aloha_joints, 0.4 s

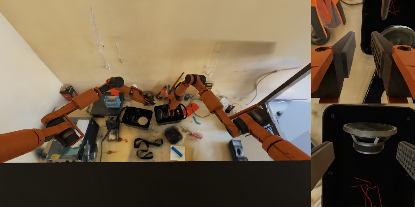R joints 149 -94 -119 -28 42 82 -85, 525 -59 84, -5 34 -94, 99 17 1, 71. L joints -124 -91 139 -54 -60 51 56, 588 23 120, 13 -66 -74, -98 -19 0, 20. Torso joints 58. Base. Camera 62 5 892, 55 0 -83, -1 -100 0
[-2.172, -1.584, 2.420, -0.943, -1.043, 0.883, 0.976, 0.28, 2.597, -1.648, -2.076, -0.494, 0.737, 1.436, -1.478, 0.98, 0.058, 0.000, 0.000, 0.000]

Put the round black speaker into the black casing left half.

[-2.157, -1.520, 2.421, -1.049, -1.043, 0.919, 0.931, 0.30, 2.607, -1.659, -2.094, -0.504, 0.712, 1.449, -1.449, 1.00, 0.058, 0.000, 0.000, 0.000]
